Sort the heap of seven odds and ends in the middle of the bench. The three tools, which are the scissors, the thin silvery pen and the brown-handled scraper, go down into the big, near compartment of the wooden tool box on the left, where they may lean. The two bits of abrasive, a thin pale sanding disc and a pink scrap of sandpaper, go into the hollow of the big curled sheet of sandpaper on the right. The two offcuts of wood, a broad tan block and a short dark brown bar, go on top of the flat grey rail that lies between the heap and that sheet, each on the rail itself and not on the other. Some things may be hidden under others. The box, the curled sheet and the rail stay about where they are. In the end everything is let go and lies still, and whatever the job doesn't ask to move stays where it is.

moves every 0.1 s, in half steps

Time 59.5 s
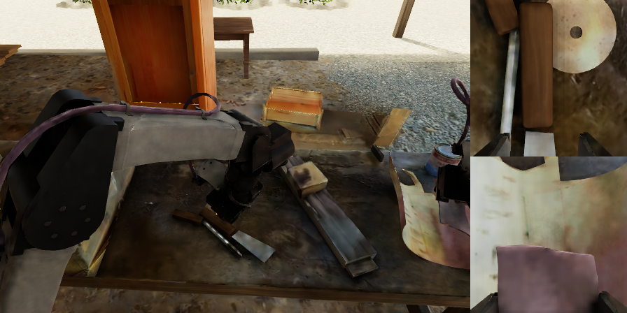C538 R617612354521580556595498468049 L498621351482594530564488576035

R499494502
R500494500
R500494500
R498496499
hold
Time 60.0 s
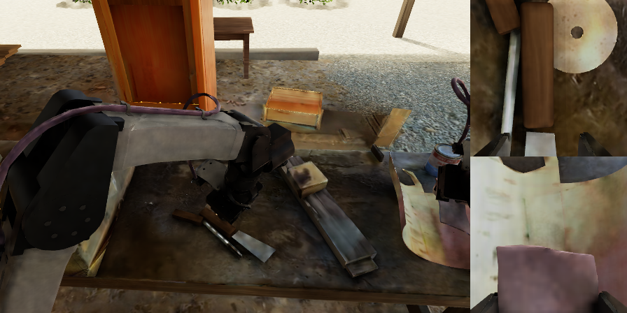C538 R617611355521579557595498468049 L498621351482594530564488576035

hold
hold
hold
R500528500491500504490 L509516496496500502500
R501554498484500506490 L517532492492498505500
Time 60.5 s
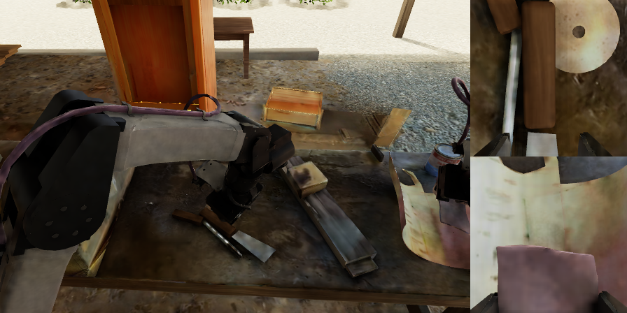C538 R617612354521580556595498468049 L499622350481594529564490576035

R499588497474500512490 L515542495491498506500
R499610497467500515490 L510538499492496505500
R498606499468500513490 L502526504495494504500
R501592503472500511490 L502520508496494502500
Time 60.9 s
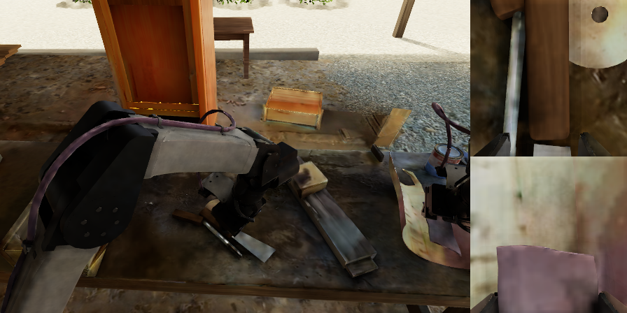C538 R615629352515590541595499468049 L499631349476594524565497576035

R505562510481500507490 L501520510496494502500
R506540516488500504490 L496522510496494502500
R506520513493500503490 L496520510496492502500
R505510510 L497518508496494502500
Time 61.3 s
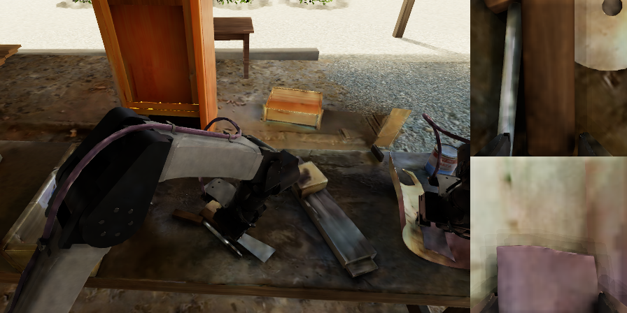C538 R616636352512593535595499468049 L499635349473594522565501576035

R505504508 L499508509498494499500
R502504508 L498500506499494497500
R503504507 L498498506499494497500
R503504507 L498498506499494497500
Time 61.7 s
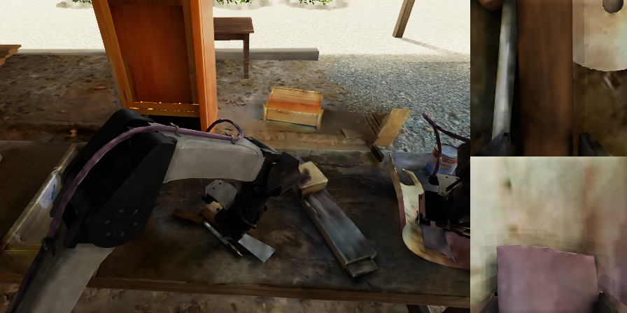C538 R616636353512593535595499468049 L500636349473594522565502576035

R502504504 L498498506499494497500
R500506500 L498498506499494497500
R498504496 L498498506499494497500
R498504496 L497498505
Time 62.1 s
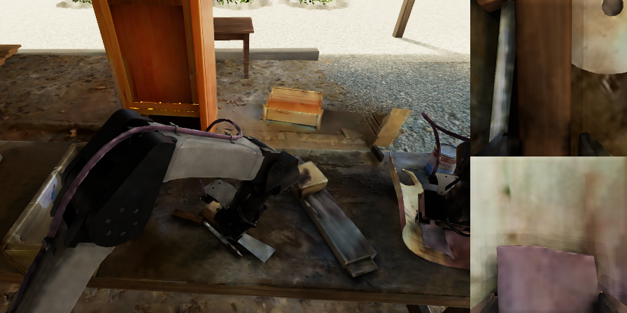C538 R616636354512593534595499468049 L500636350473594521564501577035

L498496503
hold
hold
hold
